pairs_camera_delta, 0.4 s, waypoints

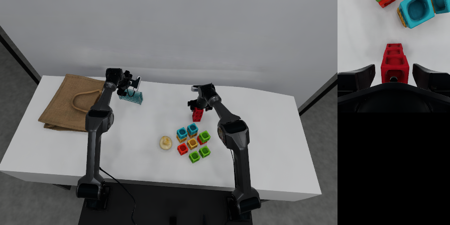R 171 -19 1150, -2 38 92, -100 0 -2, 69. L -239 -150 1206, 9 15 99, 28 -95 12, 77. Camera 1101, 2 -50 -86

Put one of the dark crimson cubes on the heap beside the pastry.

R: position x=-1 y=-1 z=+0 rotation rx=+0.1 ry=-0.2 rz=-0.1 grip=-41 | L: rotation rx=+0.1 ry=+0.0 rz=+0.0 grip=+1
